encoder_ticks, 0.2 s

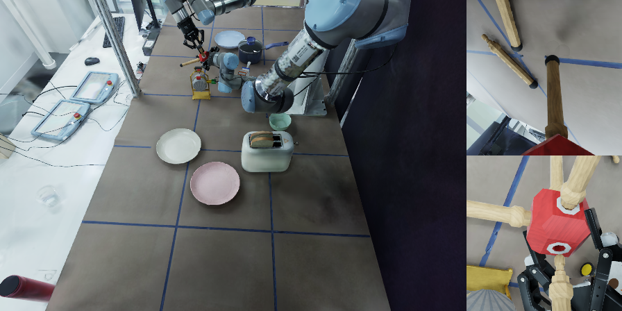R joints 55 -30 67 -120 152 95, 587 -120 233, -47 20 -86, -84 -40 36, 15. L joints -26 -153 -43 -177 -81 116, 579 -183 146, 55 -72 -43, 46 69 -57, 65. Camera 371 1121 1008, 1 -57 -82, -100 -4 1
2677,1703,2808,678,3772,3124,15,1747,304,1563,34,1128,3373,65

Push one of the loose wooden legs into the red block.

2678,1691,2807,690,3773,3125,0,1747,304,1563,34,1127,3373,24
